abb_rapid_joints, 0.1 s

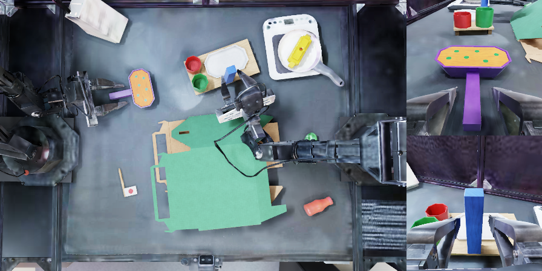R joints 1 20 36 -98 66 146, 191 -66 92, 90 34 -26, 35 -94 0, 37. L joints 79 28 77 61 -77 13, 159 244 15, 20 -92 -35, -97 -22 2, 43. Camera 2 4 852, 4 1 -100, 0 -100 -1
T_ROB_R: MoveAbsJ [0.6,19.9,35.9,-98.5,66.2,146.2], vmax, fine, tool0;
T_ROB_R: g_MoveTo 36.8;
T_ROB_L: MoveAbsJ [79.1,28.2,77.0,61.3,-77.2,13.2], vmax, fine, tool0;
T_ROB_L: g_MoveTo 42.8;

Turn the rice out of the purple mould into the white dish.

T_ROB_R: MoveAbsJ [0.1,20.1,35.1,-98.1,66.4,146.1], vmax, fine, tool0;
T_ROB_R: g_MoveTo 0.0;
T_ROB_L: MoveAbsJ [78.8,30.6,76.0,61.2,-78.2,15.1], vmax, fine, tool0;
T_ROB_L: g_MoveTo 41.9;
